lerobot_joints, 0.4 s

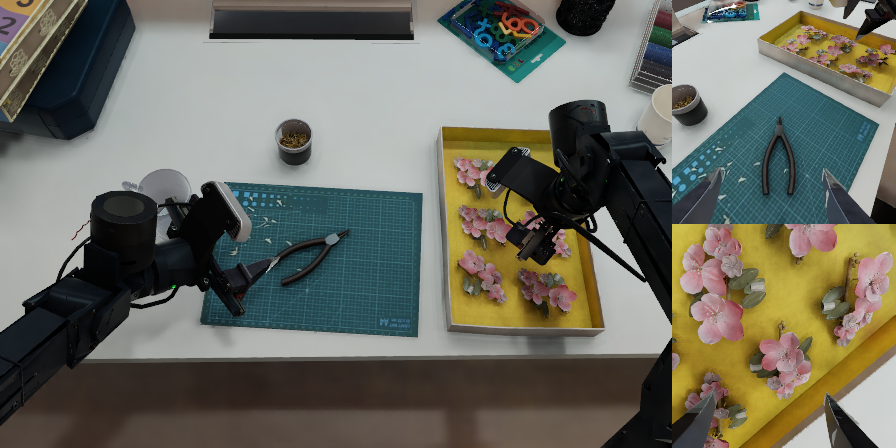R joints 2 100 77 -54 5 -47, 367 -308 78, 19 -8 -98, 72 -66 19, 68. L joints -23 74 42 0 30 19, 310 81 147, 47 -74 -48, -84 -54 1, 63. Camera -3 -5 851, 43 -2 -90, -1 -100 2
{"right_j1.pos": 1.6, "right_j2.pos": 99.6, "right_j3.pos": 77.0, "right_j4.pos": -54.3, "right_j5.pos": 4.7, "right_j6.pos": -46.8, "right_grip.pos": 78, "left_j1.pos": -23.0, "left_j2.pos": 74.4, "left_j3.pos": 41.7, "left_j4.pos": 0.0, "left_j5.pos": 29.7, "left_j6.pos": 19.4, "left_grip.pos": 72}

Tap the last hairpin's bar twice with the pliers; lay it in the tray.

{"right_j1.pos": 1.6, "right_j2.pos": 102.3, "right_j3.pos": 78.7, "right_j4.pos": -54.8, "right_j5.pos": 8.5, "right_j6.pos": -47.4, "right_grip.pos": 78, "left_j1.pos": -23.0, "left_j2.pos": 74.4, "left_j3.pos": 41.7, "left_j4.pos": 0.0, "left_j5.pos": 29.7, "left_j6.pos": 19.4, "left_grip.pos": 73}
